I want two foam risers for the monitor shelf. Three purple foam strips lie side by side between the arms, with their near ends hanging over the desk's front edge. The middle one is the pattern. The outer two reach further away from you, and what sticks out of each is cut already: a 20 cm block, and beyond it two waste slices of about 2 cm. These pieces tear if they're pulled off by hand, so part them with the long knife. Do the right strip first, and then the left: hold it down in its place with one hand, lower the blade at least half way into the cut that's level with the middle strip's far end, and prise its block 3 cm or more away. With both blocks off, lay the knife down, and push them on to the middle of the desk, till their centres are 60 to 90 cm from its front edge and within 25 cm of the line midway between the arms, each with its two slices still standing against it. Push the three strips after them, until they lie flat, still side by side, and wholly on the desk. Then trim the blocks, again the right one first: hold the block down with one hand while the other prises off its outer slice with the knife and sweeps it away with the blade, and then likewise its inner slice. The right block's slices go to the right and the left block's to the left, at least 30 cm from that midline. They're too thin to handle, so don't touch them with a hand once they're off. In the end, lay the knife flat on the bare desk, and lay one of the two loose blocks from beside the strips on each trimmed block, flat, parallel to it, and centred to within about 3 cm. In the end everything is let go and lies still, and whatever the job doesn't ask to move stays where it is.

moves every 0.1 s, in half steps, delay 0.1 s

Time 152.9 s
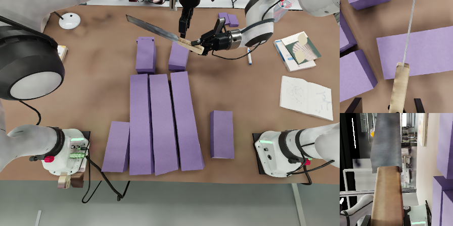C574 R529628371402501480501600501035e621533316 L520610375500600501532500595056e433540293

hold
hold
hold
hold
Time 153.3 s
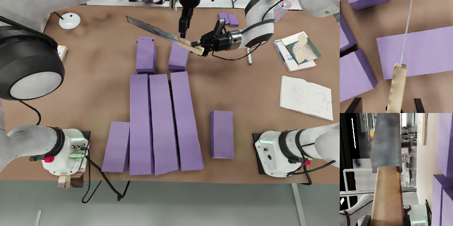C574 R529628370402501480501600501035e621533316 L520610375500600501532500595056e433540293

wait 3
L500518503500506500500
L501534507502512499500
L503564513504522499500
L506588518506528498500
L507596512504524499500
L508592507503518498500
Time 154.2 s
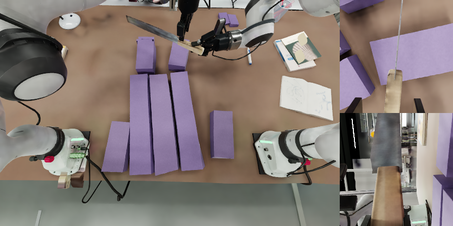C574 R529628370402502480501600501035e621532316 L520620377500600502540498592056e434542293

L507580502503512498500
L507568499502510496500
L508542497500508497500
L506522495500506497500
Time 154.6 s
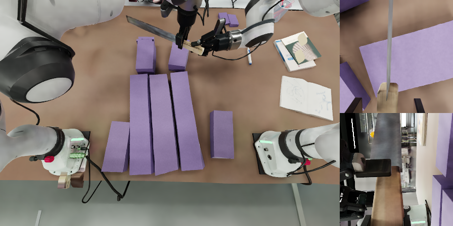C574 R529628370402502480501600501035e621532316 L519631378499600502543498590056e435544294

L508508497500506497500
L509502498502506496500
L509502498502506496460
L508502497502506496460
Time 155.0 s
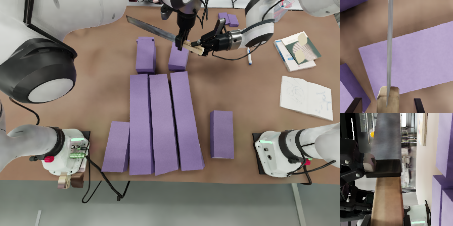C574 R529628370402502480501600501035e621532316 L520632378499600503543498590055e436544294

L506502495500504497460
L502502493499502498461
L501498494500502500477
L499496496500500500479
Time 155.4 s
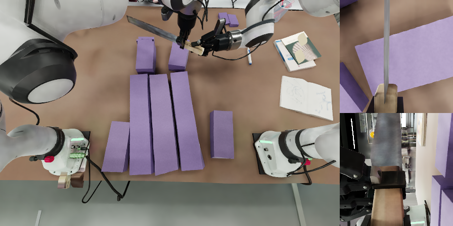C574 R529628370402502481502600501035e621532316 L521632378500600503545497589020e436544294

L499496496500500500479
L499496496500500500479
L499496496
L499496496
L500498497
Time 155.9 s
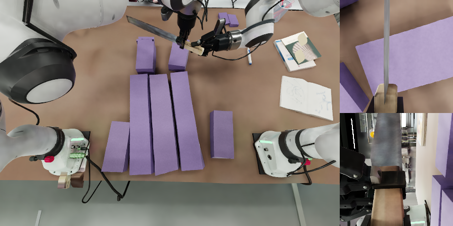C574 R529628370402502481502600501035e621532316 L520632377500600503545497589020e436544293

L500498497
L503498498
hold
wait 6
R500500503498500501522
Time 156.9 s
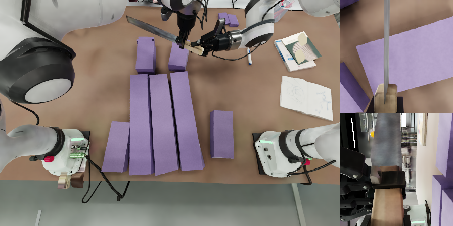C574 R529628370402502480501600501035e621532316 L520632377500600503545497589020e436544293

R501500504500500500522
R500500503500500500522
R500502503500500500516
L491498512
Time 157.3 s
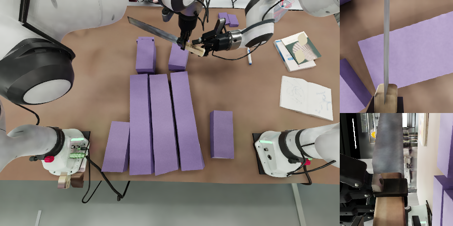C574 R529627370402501481501600501057e621532316 L522632375501600502546497589020e436544293

R500504500 L486498518
R500504500 L485498519
R500504500 L487498515
R500504500 L491500512
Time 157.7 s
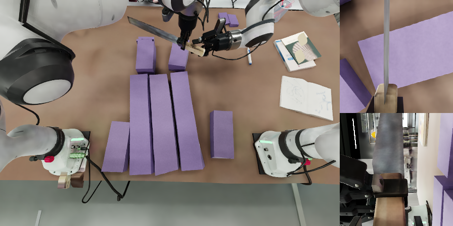C574 R529627371402501481501600501057e621532316 L521632377501600503545497589020e436544293

R500504500 L495500504
R500504500
R500504500
R513504500
R527504499
R554504498
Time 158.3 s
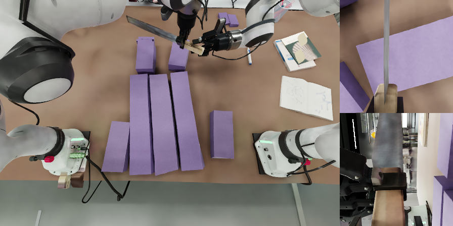C574 R530628371402501481501600501057e622532316 L520632377501600503545497589020e435543293

R576502494
R593502486
R601502480
R589502474
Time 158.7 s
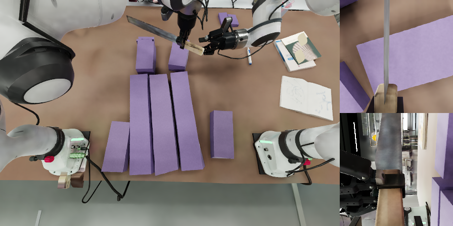C574 R540628374402500483500600501057e624532316 L521632377501600503545497589020e436543293

R572500472
R544498469500494497500 L484500505498510501490
R523496467500494497500 L469500512498518501490
R510496467502492496500 L439500519496536501490
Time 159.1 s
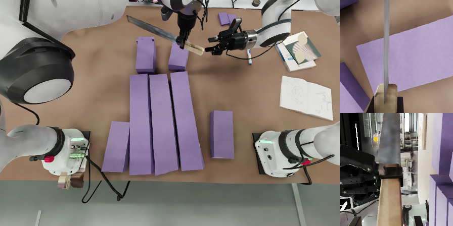C574 R549628374401500483500600500057e628532317 L520632377500600504547497588020e435543293

R506496468502492496500 L417498526493548501490
R507496469502494496500 L393494535492562499490
R505496471502494496500 L381492539490570497490
R506496475 L377492537490576497490
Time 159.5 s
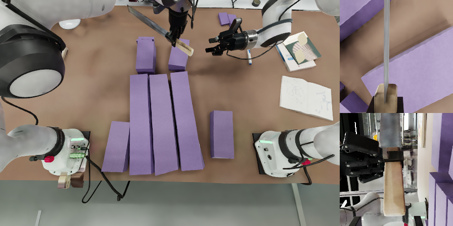C574 R549628372402500482500600500057e628532316 L506633383497600501569501573020e431539295

R504496482 L378494531492578496490
R503498490 L382494528491578495490
L386494525491578495490
R482508509502502493500 L387494527491580495490
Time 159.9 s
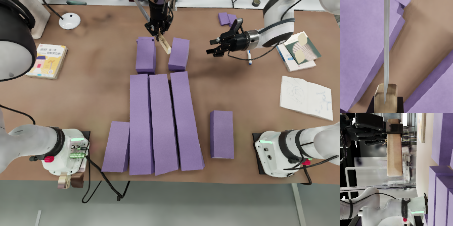C574 R549627370402501480501600501057e628530315 L486632390495600497591506541020e423532297

R463514518503504488500 L388494531492580496490
R426520529507508477490 L389494533494580495490
R391520539510510470490 L390494534494578495490
R352520554513516462481 L391494536494578495490
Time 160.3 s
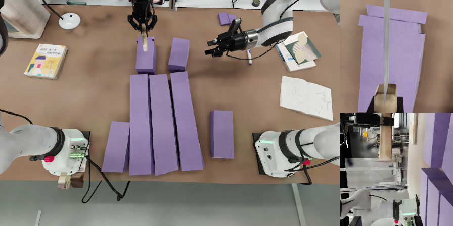C574 R546630371402509481508600504052e626529313 L469632394492600495599508508020e416528299

R328518565513520457490 L391492536494578495490
R315520572514522453482 L393492538494580495490
R311520576514522453490 L392492540494580495490
R312524580513524455482 L392492540494580495490e437478516
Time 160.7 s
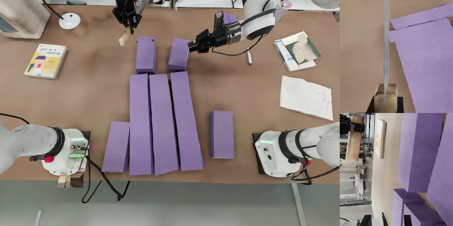C574 R521635377408538491537592514029e614526306 L447632401488599493593508464020e409525302

R311528583513526457490 L392492540495578494490e437480513
R311536586513526457482 L393492542495578494490
R310552584513522455490 L392490543495578494490
R318564582510520457484 L392490543494578495490
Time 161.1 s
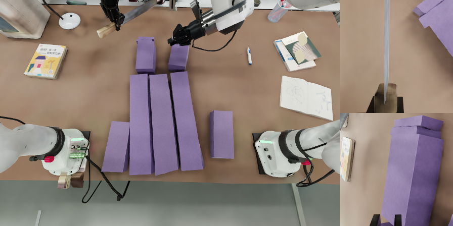C574 R497634385420560506560578517010e600530301 L428632407485599494572506431020e401523304

R328568582511520461492 L393490542494578495490
R354576573508516471490 L395490544495580494490
R378580561508514478500 L393492545496580495490
R398594548504510489500 L396492542496576495490
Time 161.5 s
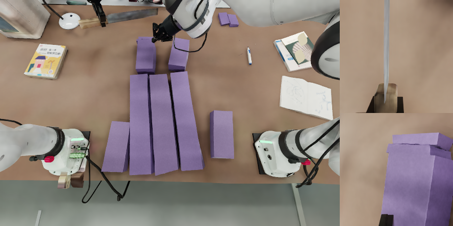C574 R477640392434574514575564517000e585542301 L410632413483598495540503409020e395522306

R411604539502506496500 L401490542496574495490
R431600528 L417490536496564495490
R446592524 L432490533499554496490
R459574519 L463506524501538494490
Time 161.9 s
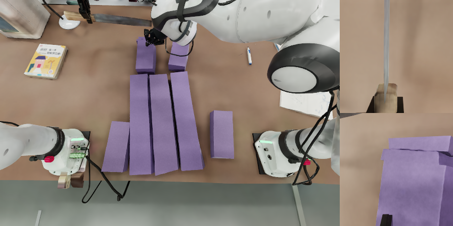C574 R470649394436575516577562517000e578554302 L395632418481598497512499401020e391522308

R465558514 L487522515501524494490
R470546510 L505536509502514496490
R473540508 L510544510502510496490
R475540507 L510536513504508495490
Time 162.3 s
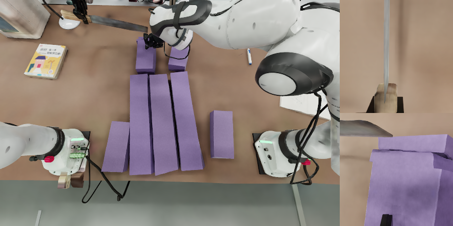C574 R469655396436575516577561517000e577560304 L391635418482598498501498400020e389522308

R476542506 L506524518502506496490
R476540506 L505512519502504496490
R475536504498504504500 L503504520504504495490
R475532504498504504500 L504502522504504495490
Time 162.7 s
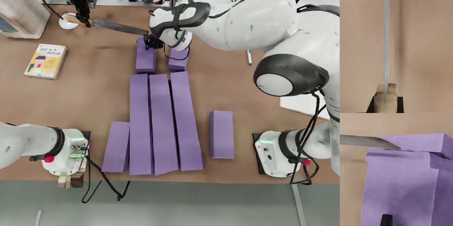C574 R469657396437576517577561517000e576561304 L391638418482598498500498400020e389522309

R475528504498504504500 L503502520504504495490
R474528502498504504500 L503502518
R474528502496504505500 L503502513
R474526502496504505500 L505502509
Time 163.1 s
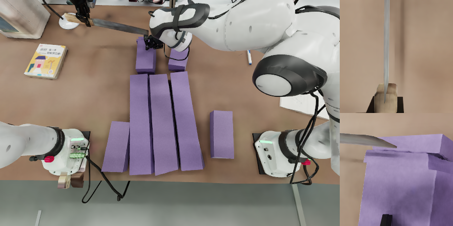C574 R468658396437576517577561517000e576562304 L391638419483599500498499400020e389523310

R477524500 L506502508
R483520501 L506502505
R488520497 L505502504
R490520497
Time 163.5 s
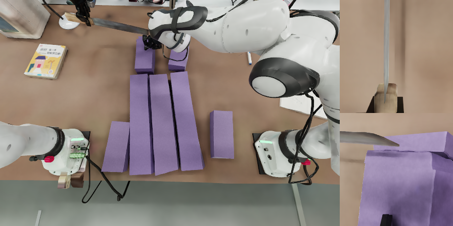C574 R467658397436575518577562516000e575564304 L391638420483599500498500400020e388523310

R492520496
R492518496
R492518496 L502498496
R492518496 L500498497
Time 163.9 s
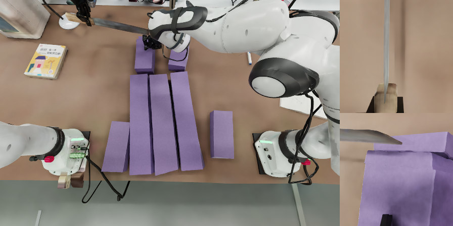C574 R467658397436575518577562516000e575564304 L392639421484599500498500400020e389523310

R492518496
R492518496
R492518496
R492518496 L498498497
R492518496 L498498497
R492518496 L498498497
R492518496 L498498497
R492518496
R492518496
R492518496
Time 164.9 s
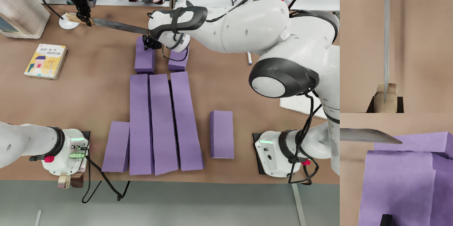C574 R467658397436575518577562516000e575564304 L392639421484599500498499400020e389523311

R492518496
R492518496
R492518496
R492518496 L500506500
R492518496 L498512501501498502490
R492518496 L497520502
R492518496 L496526505
R492518496 L496526505
R492518496 L498524507
R492518496 L499518508
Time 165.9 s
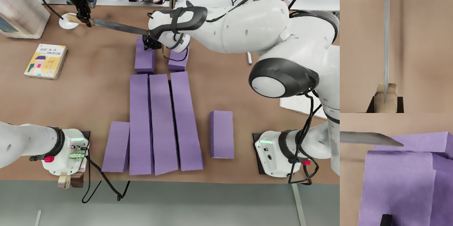C574 R466658397436575518577562516000e575564304 L391640420483599499498499400020e389524311

R492518496 L499514508
R492518496 L500512510
R492518496 L500512510
R492518496 L501512507
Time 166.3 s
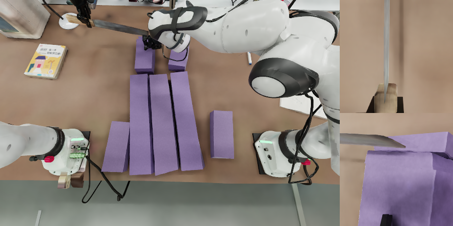C574 R466658397436575518577562516000e575564304 L391641421483599499498499400020e389524311

R492518496 L501510504
R492518496 L500506503
R492518496
R492518496
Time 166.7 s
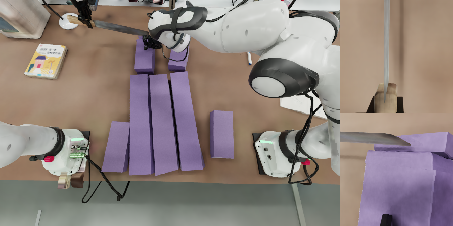C574 R466658397436575518577562516000e575564304 L391642421483599500498500400020e389525312

R492518496
R492518496 L502496499
R492518496
R492518496
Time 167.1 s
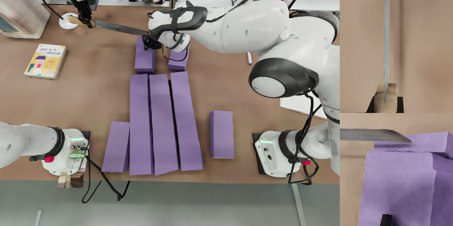C574 R466658397436575518577562516000e575564304 L391642421483599500499500400020e389525312

R492518496
R492518496
R492518496
R492518496
R492518496
R492518496
R492518496
R492518496
R492518496
R492518496
R492518496
R492518496
R492518496
R492518496
R492518496 L498506497500498500490
R492518496 L498512494
R492518496 L498518494502498499490
R492518496 L497524492
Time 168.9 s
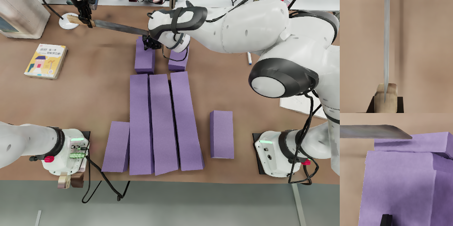C574 R466658397436575518577562516000e575564304 L391642421483599500500500400020e389525312

R492518496 L498528494503498498490
R492518496 L498530497505498496490
R492518496 L499524498505498496490
R492518496 L500518500
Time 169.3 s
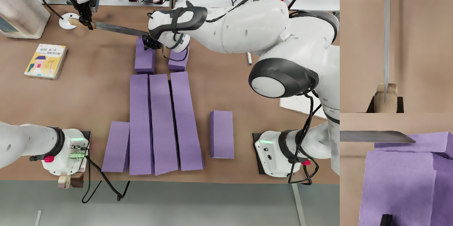C574 R466658397436575518577562516000e575564304 L391645420484599501501501400020e389525312

R492518496 L501516507
R492518496 L501514514
R494518495 L500516520
R494518495 L501518527
R494518495 L501520534
R494518495 L501522544
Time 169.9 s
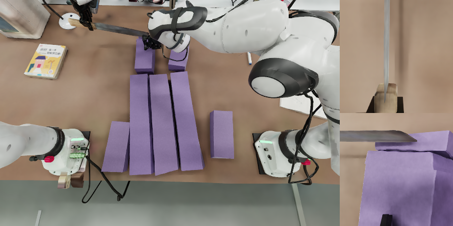C574 R466658397436575518577562516000e575564304 L391645421484599501501501400020e389525312

R494518495 L502526552
R494518495 L502526554
R494518495 L502516554
R494518495 L502504552
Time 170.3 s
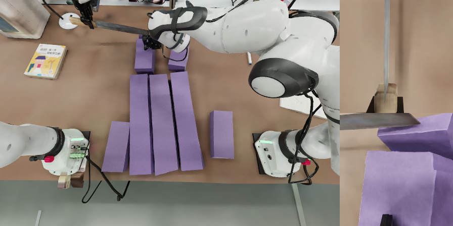C574 R466658397436575518577562516000e575564304 L391646425484599503502503400020e390527314

R494518495 L502490549
R494518495 L503480546
R494518495 L503488536
R494520495 L504500528
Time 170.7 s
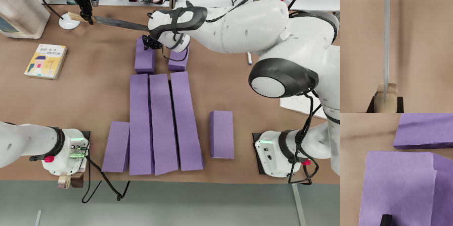C574 R466658397436575518577562516000e575564304 L391641430483599503503504400020e390529316

R494520495 L505512519498506497490
R494518495 L504520515498506497490
R494518495 L503522513498506497490
R494518495 L503520513498506497490
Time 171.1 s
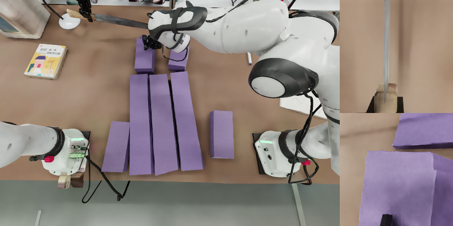C574 R466658397436575518577562516000e575564304 L391641431483599503503503400020e390530317

R494518495 L503518513
R494518495 L503512513
R494518495 L503504508
R494518495 L502498503
